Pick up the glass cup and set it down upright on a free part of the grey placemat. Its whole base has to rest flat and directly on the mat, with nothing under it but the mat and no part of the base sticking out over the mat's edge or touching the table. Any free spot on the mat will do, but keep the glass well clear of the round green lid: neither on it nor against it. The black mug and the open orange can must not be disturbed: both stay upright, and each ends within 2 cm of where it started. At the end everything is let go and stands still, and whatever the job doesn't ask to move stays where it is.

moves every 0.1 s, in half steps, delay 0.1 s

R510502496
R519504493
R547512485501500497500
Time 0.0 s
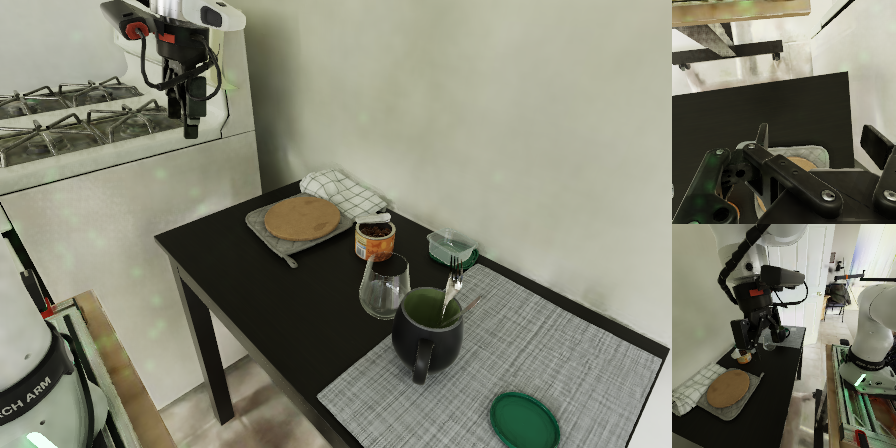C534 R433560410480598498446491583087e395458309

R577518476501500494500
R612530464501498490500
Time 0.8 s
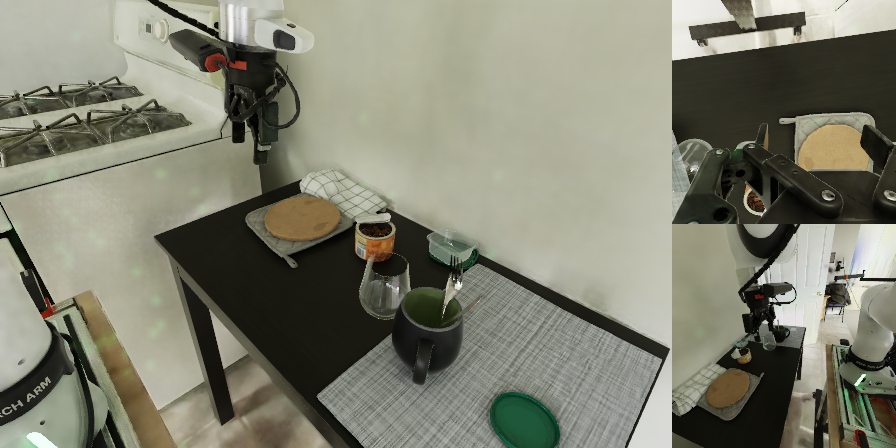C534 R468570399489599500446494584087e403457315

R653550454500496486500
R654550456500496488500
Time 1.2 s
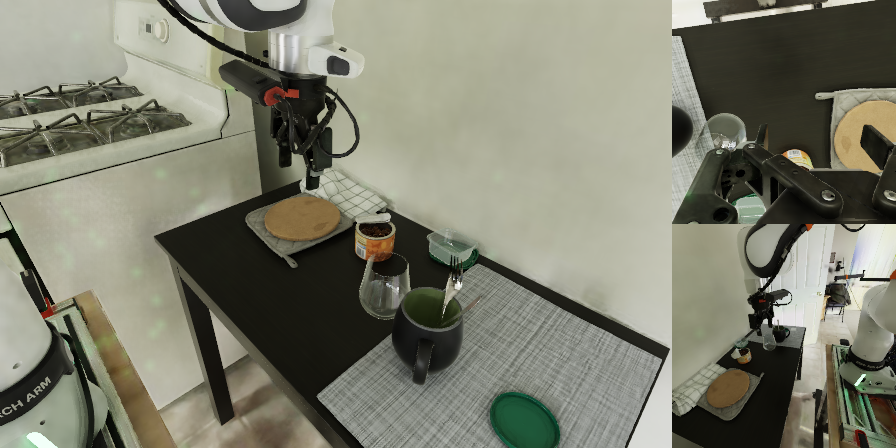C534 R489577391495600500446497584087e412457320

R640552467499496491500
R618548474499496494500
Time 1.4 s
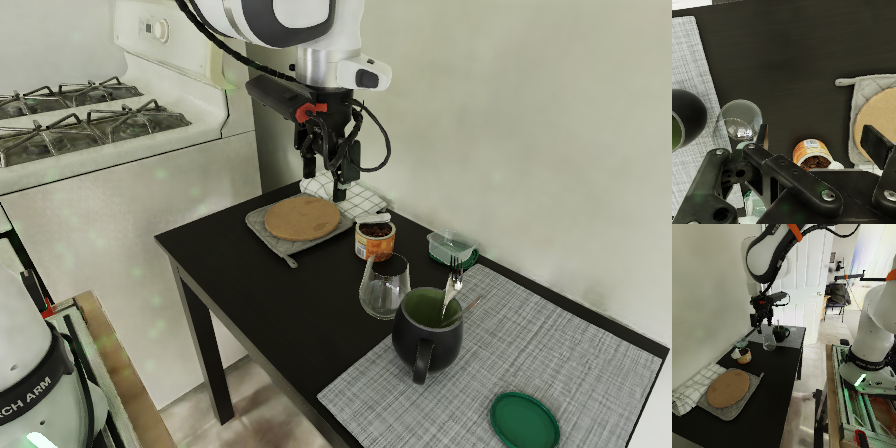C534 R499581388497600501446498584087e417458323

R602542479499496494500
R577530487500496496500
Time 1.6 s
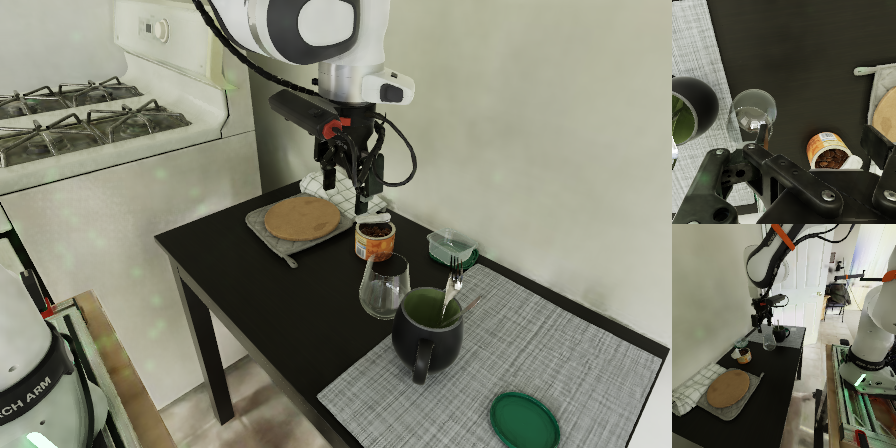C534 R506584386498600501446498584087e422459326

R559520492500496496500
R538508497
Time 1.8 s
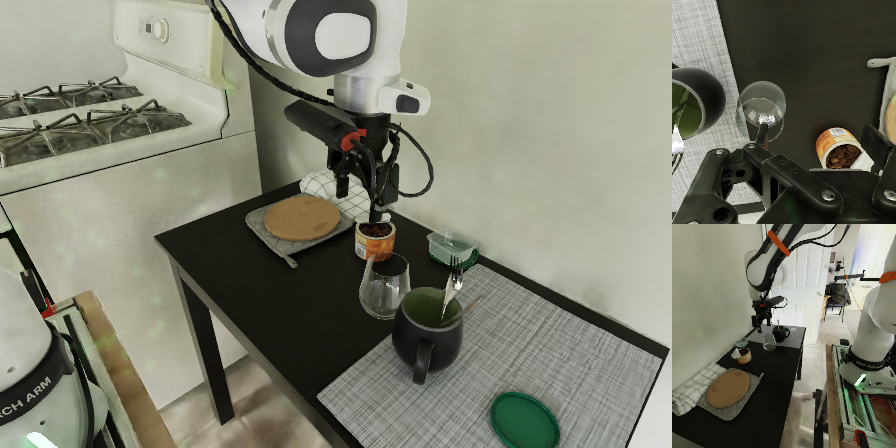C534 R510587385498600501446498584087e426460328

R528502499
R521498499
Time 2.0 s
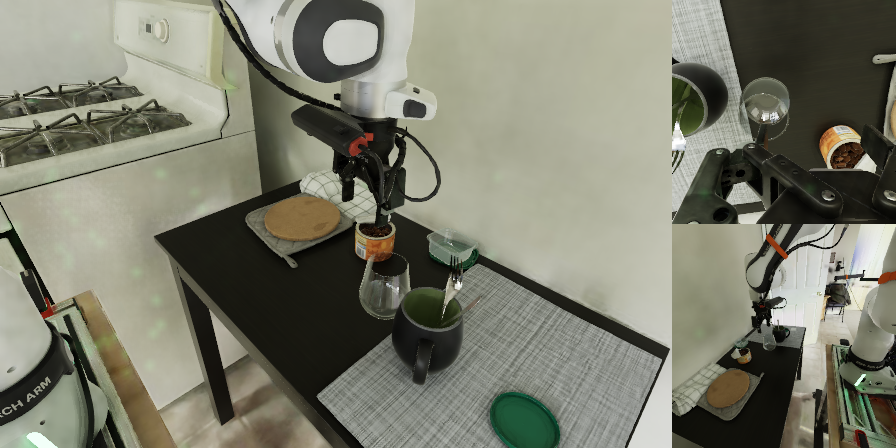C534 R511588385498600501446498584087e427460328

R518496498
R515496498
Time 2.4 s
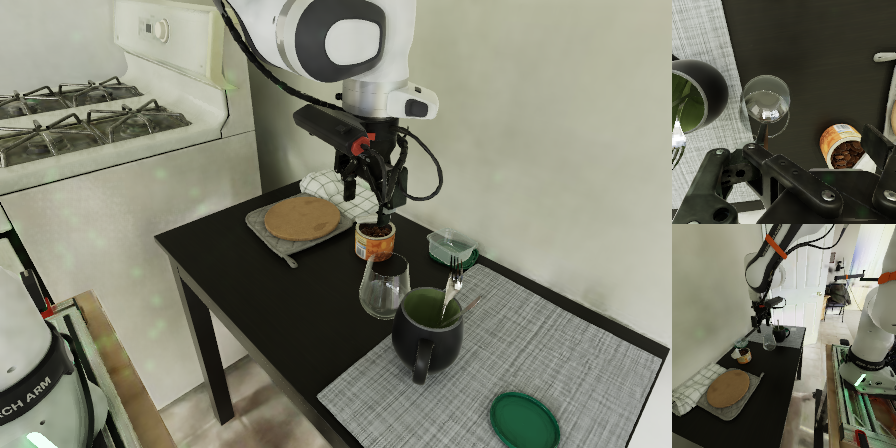C534 R512587385499600501445499583087e427460328

R510500496
R505500497
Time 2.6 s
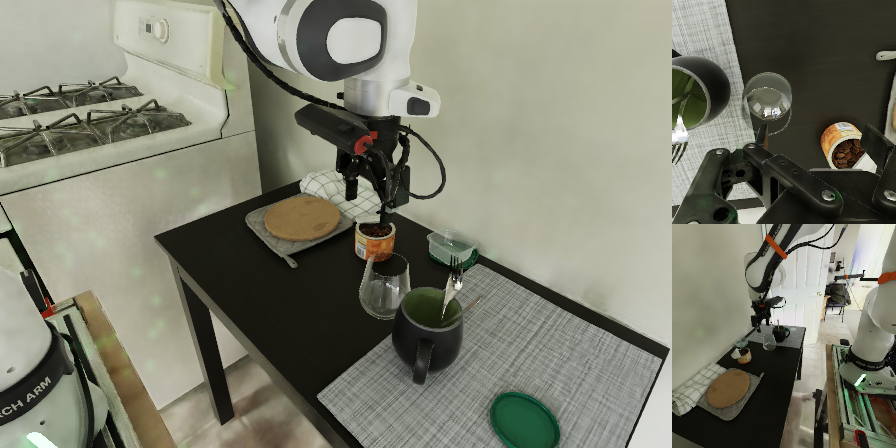C534 R513587385500600501444499583087e427460328

hold
hold
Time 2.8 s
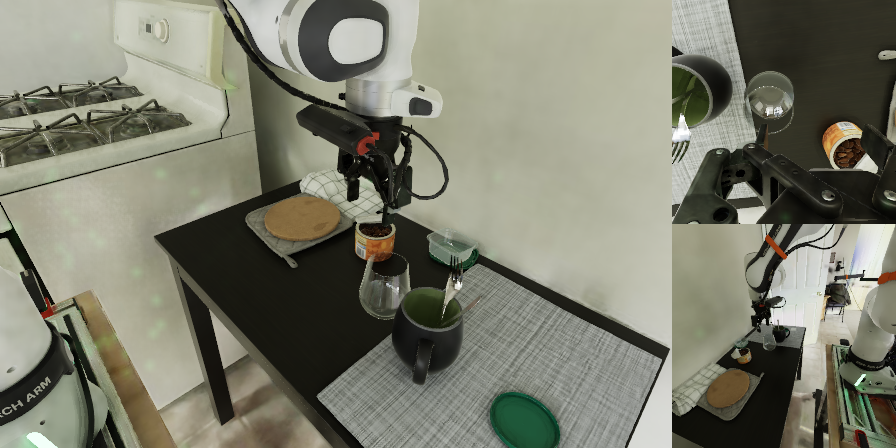C534 R513587384500600500444500583087e428460328

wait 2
R504502495500512500500
R510506489500524500500
R520512478500538500500
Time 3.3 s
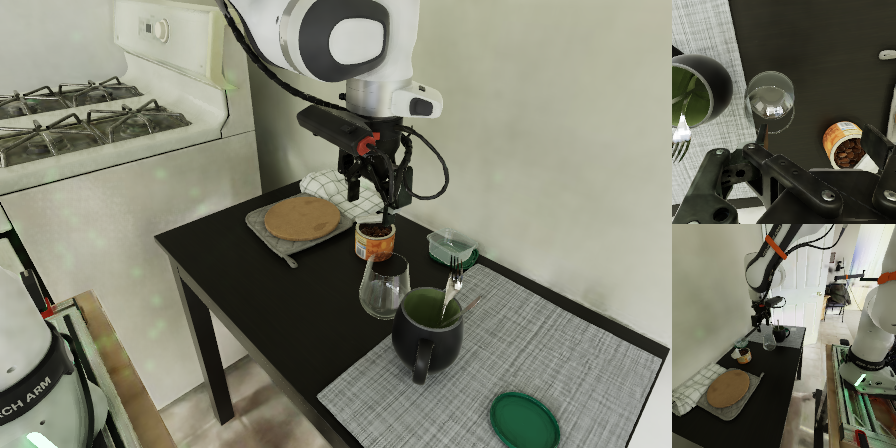C534 R514587384500600501446500584087e428460328

R525518473498546501500
R529524470498552501500
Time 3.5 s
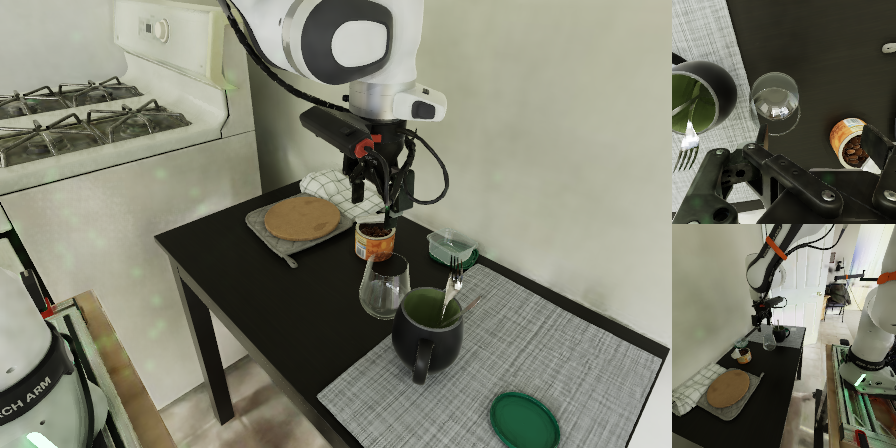C534 R515588382500600500454500589087e429460328

R528530473500554500500
R526536477500556500500
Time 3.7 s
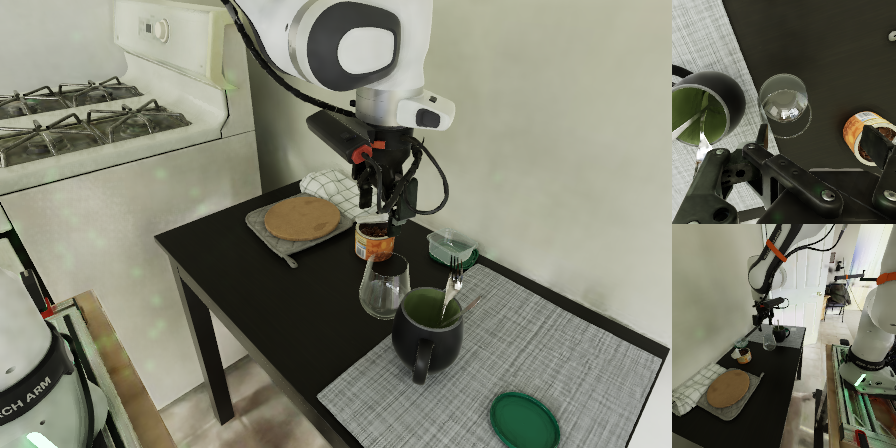C534 R518590379500600500466500594087e430461329

R522540479500556500500
R517544485501556502500
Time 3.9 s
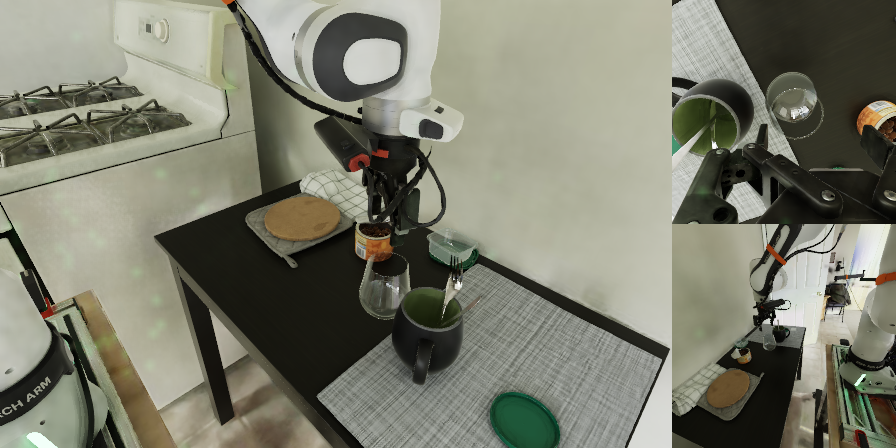C534 R520593377501600500478500597087e432462329

R513548490501556502500
R508550497501556502500
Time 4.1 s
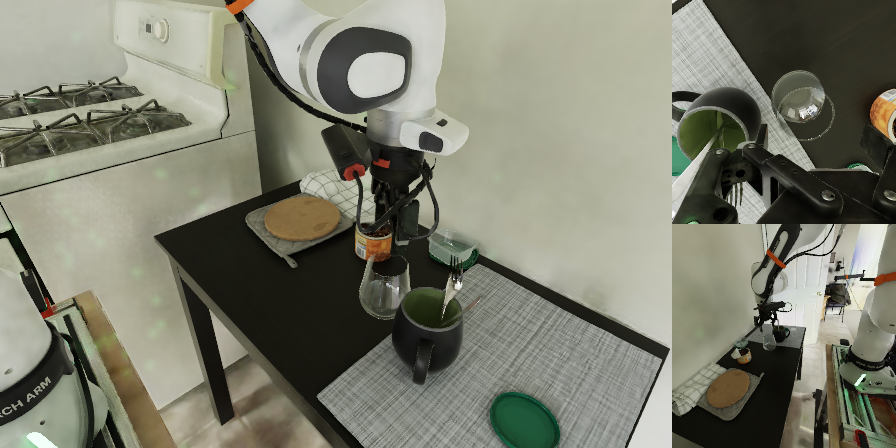C534 R521596375501600500490500599087e435463330

R502552503501556502500
R499554506501554502500
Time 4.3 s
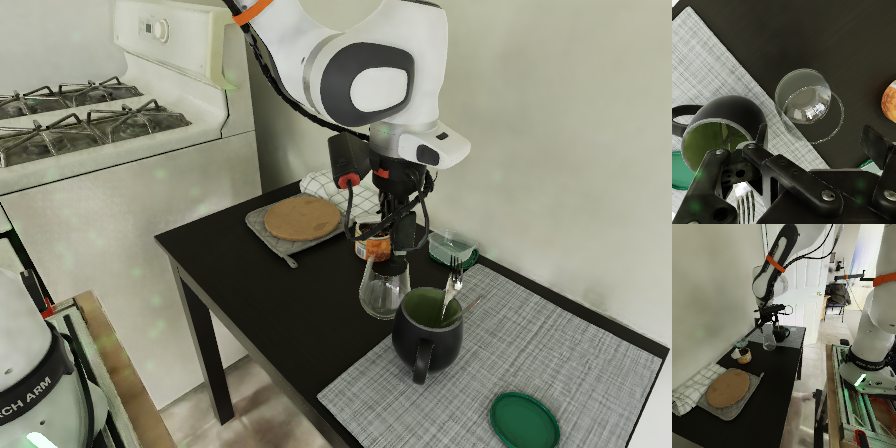C534 R522600375501600499502501600087e437464332

R496550509501548502500
R495538510503538501500
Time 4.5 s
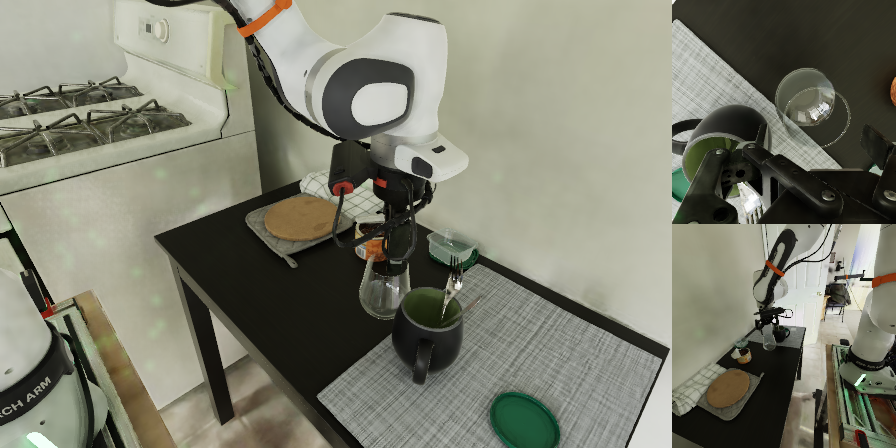C534 R522603374501600499513501599087e439465333

R493532511503526501500
R493526511504518502500
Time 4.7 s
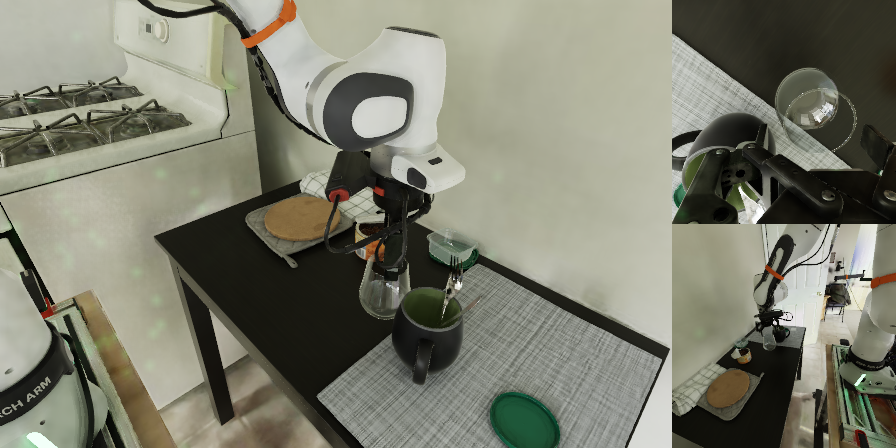C534 R523606374501600499519501598087e441466334

R492522510504516502500
R492522510504514502500
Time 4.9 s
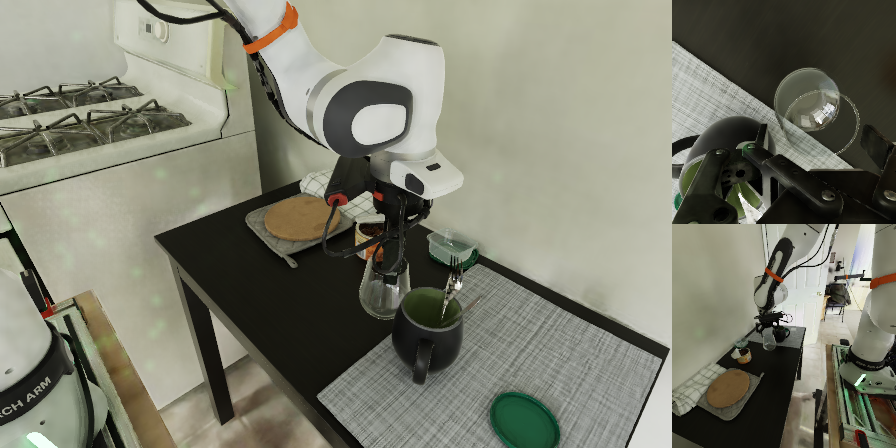C534 R522608374501600499520501598087e442467335

R492518510503512501500
R490518511503510501500
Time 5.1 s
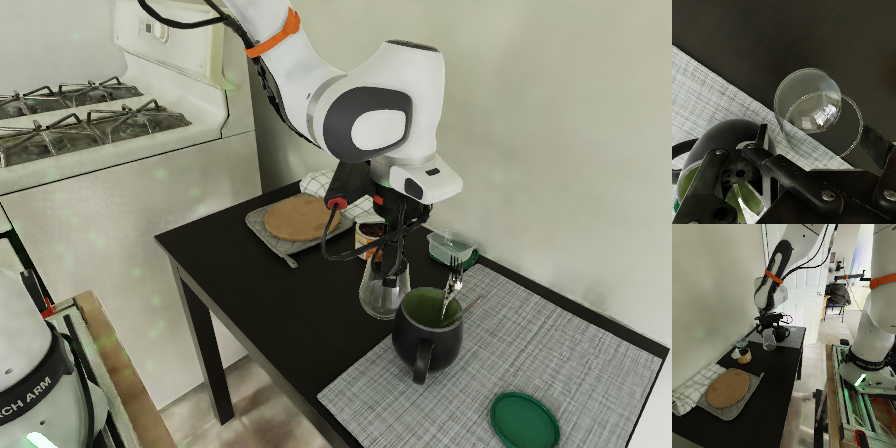C534 R523609374501600499521501598087e443467335

R490518511504510502500
R489514509502510503500
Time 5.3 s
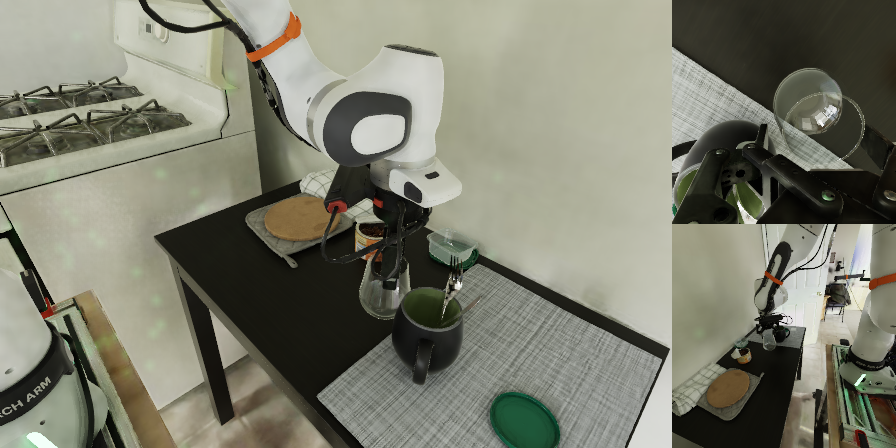C534 R523611374501600499522501598087e443468336

R489510509502510503460
R492506510503510501460
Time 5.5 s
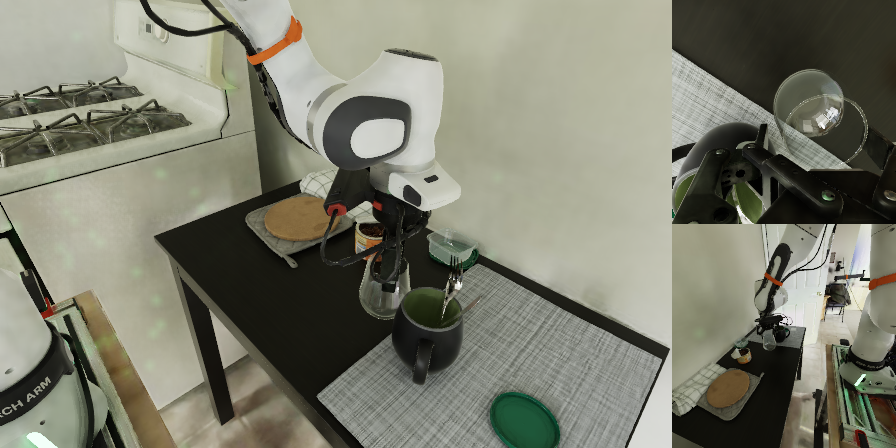C534 R522612374501600499522501598085e444468336

R493502511503510501460
R492502510503508501460
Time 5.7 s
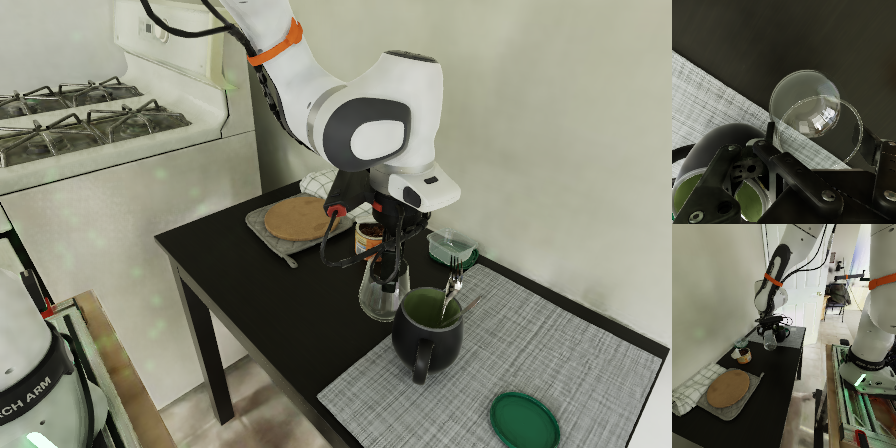C534 R522612374501600499523501597075e444468336

R491502508501506502460
R493502507501504502460
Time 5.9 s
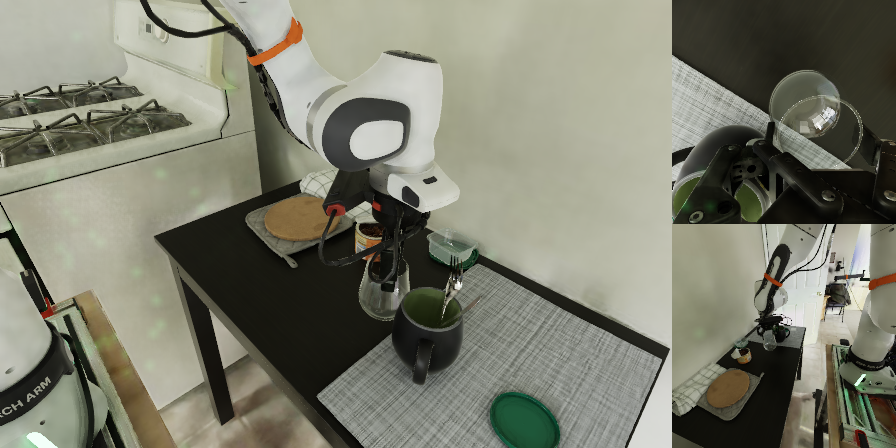C534 R522612375501600500524500597075e444468336

R493502504
R496502500
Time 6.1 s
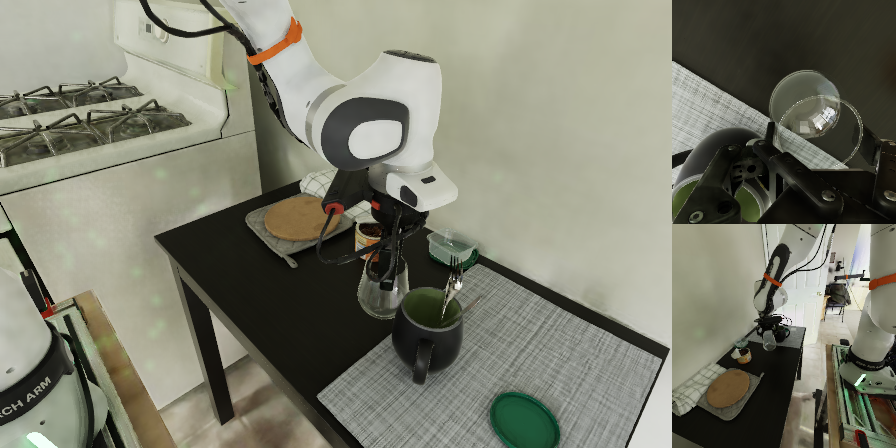C534 R522612376500600500525500597075e444468337

R496502498
R496502498
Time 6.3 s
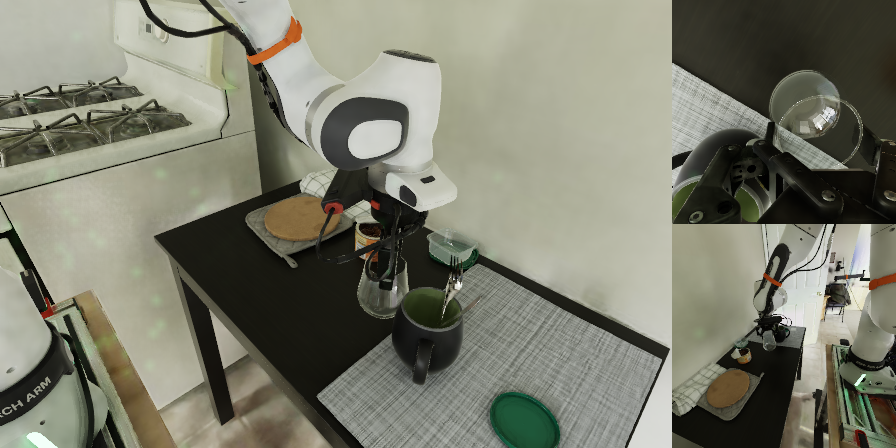C534 R522612376500600500526500597075e444468337

R496502498
R496502498
R496502498
R496502498
R496502498
R496502498
R496502498
R496502498
R496502498
R496502498
R496490498
R497476499
R506446510
R515416521
R549388545
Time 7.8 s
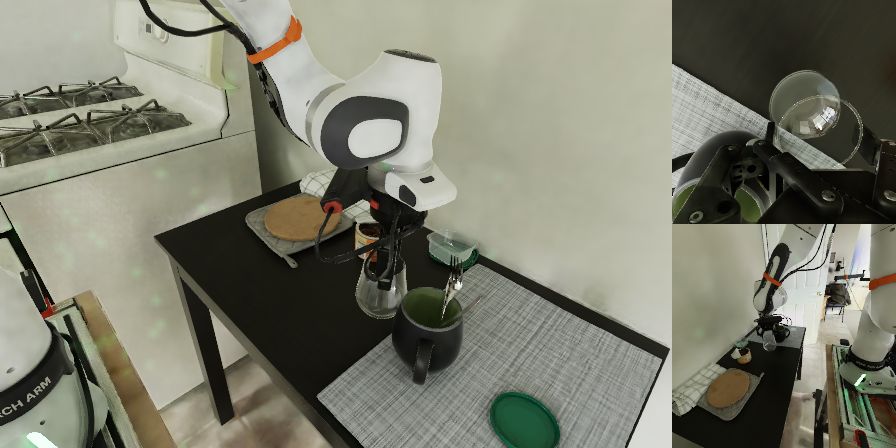C534 R521610376498600499525501597075e443468336

R578368565
R606378568
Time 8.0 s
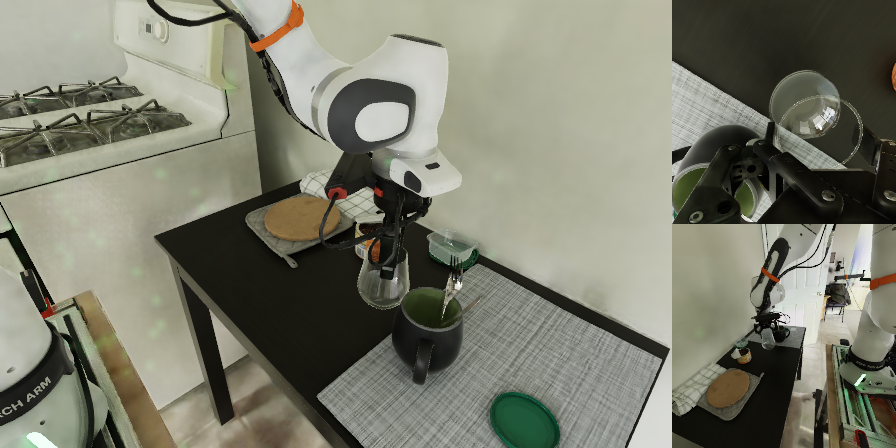C534 R524603380498600500525501597075e442467336

R624396564
R639432541
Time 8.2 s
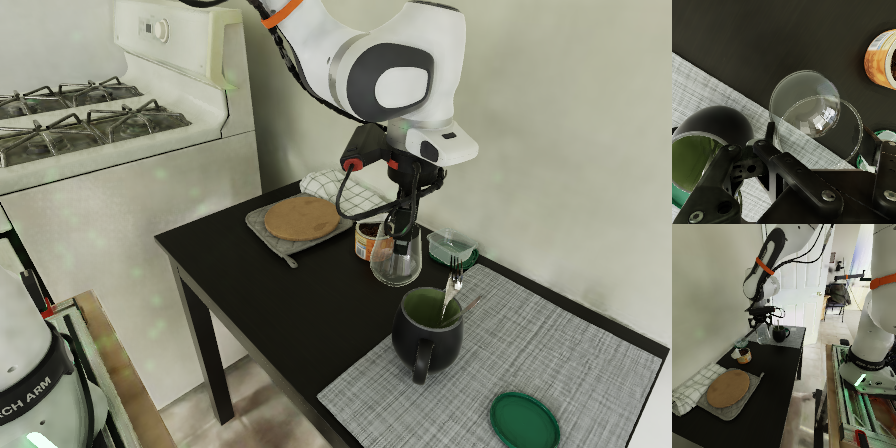C534 R531595385499600501525500597075e442467337

R649464523
R655498491
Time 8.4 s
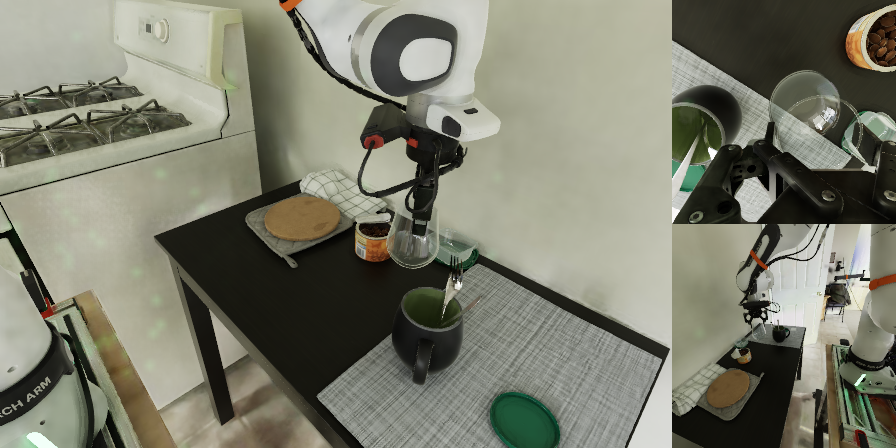C534 R539591387500600500526500597075e446470338

R656518467
R646540443
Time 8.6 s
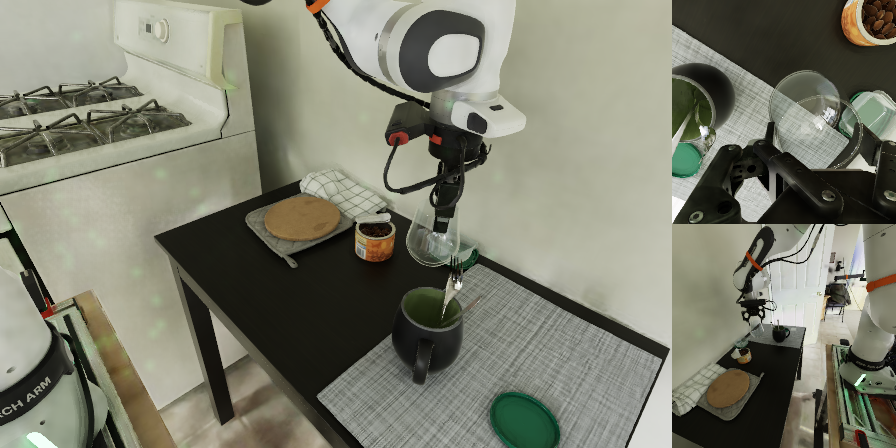C534 R548593385500600499527501596075e451474340

R634552428
R608558435
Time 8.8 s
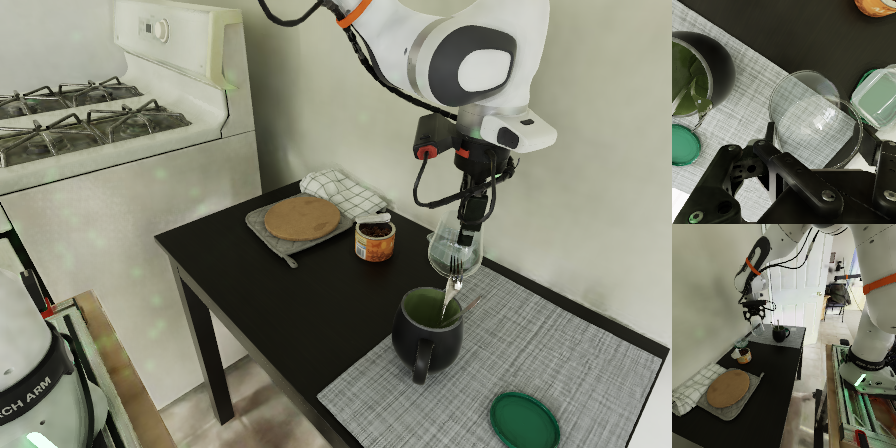C534 R557598380499600499527501596075e457479341

R586558449
R561546474
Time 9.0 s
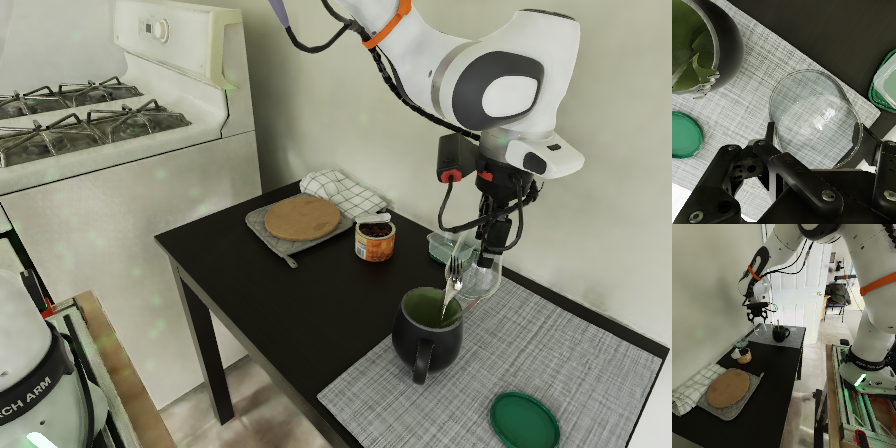C534 R561602375498600499527502596075e461482341

R548534494504496495490
R536520506504496495490
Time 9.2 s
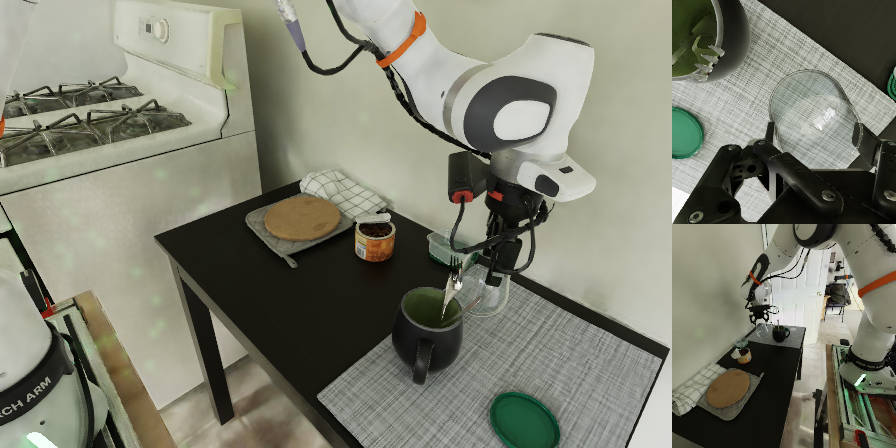C534 R564609372497600498527503596075e465486341

R531512509505496492490
R531506509505496492490
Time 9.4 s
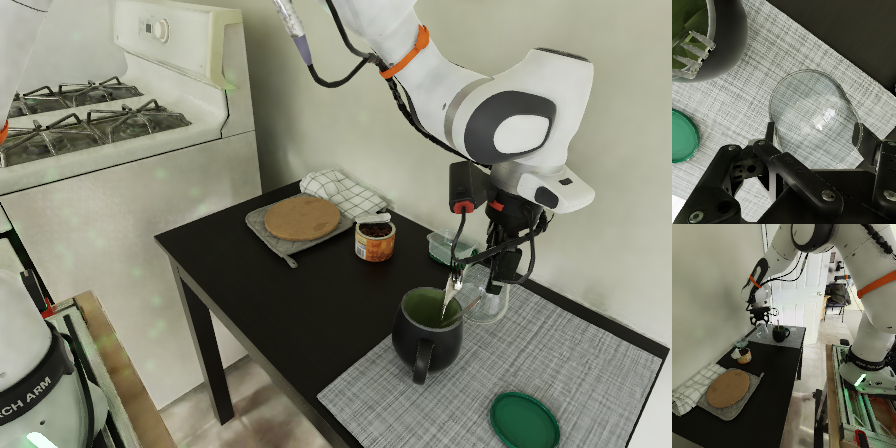C534 R564611372497600498527502596075e466487341

R528510506503496493490
R525510506504496495490
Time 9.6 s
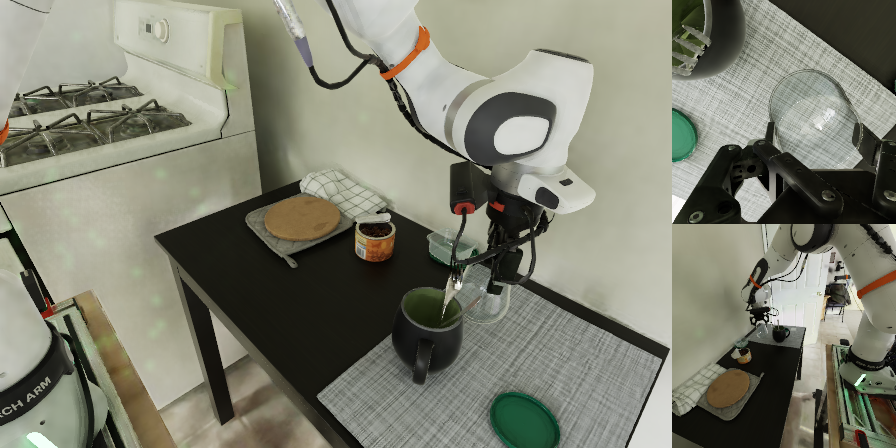C534 R565611372498600498527502596075e466488341

R525510506504496495490
R525510506504496495490
R525510506504496495490
R525510506504496495490
R525510506504496495490
R525510506504496495490
R525510506504496495490
R525510506504496495514
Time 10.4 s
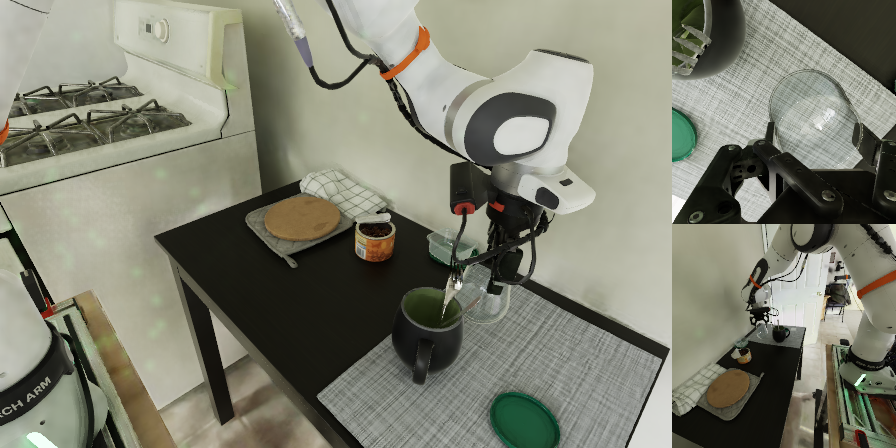C534 R565611372498600498527502596075e466488341

R525510506504496495512
R525510506504496495512
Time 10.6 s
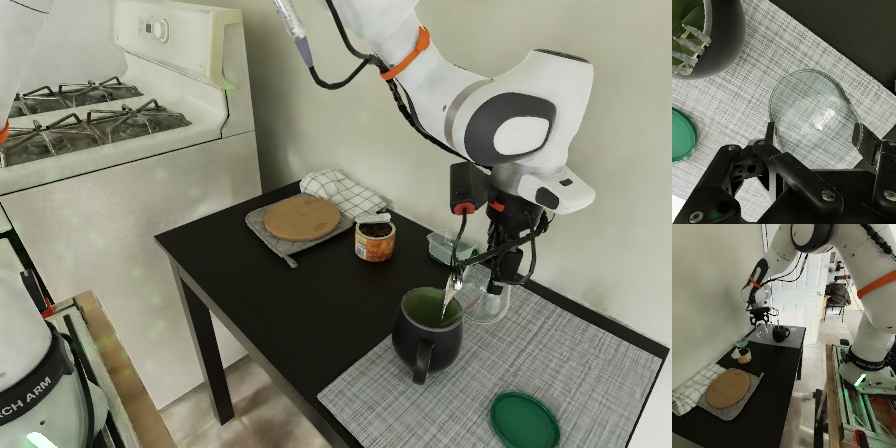C534 R565612372498600499527502596081e467488342

R525506506504496495507
R522496505
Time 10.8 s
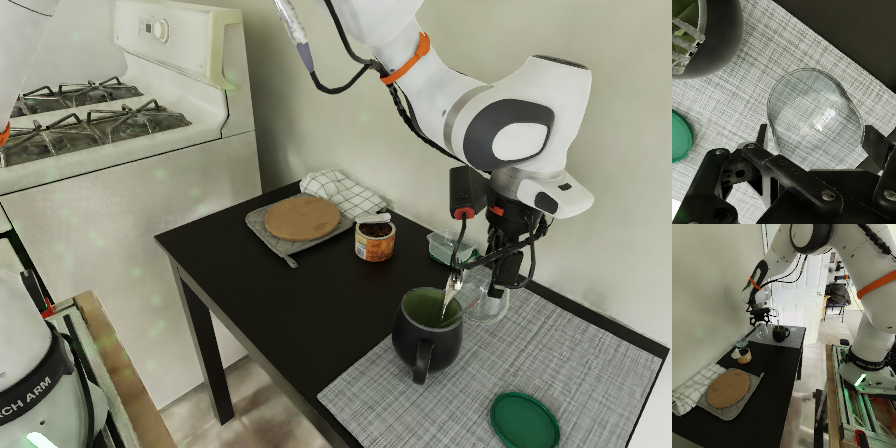C534 R566614372499600499526501596087e468489342

R517488504
R509484504
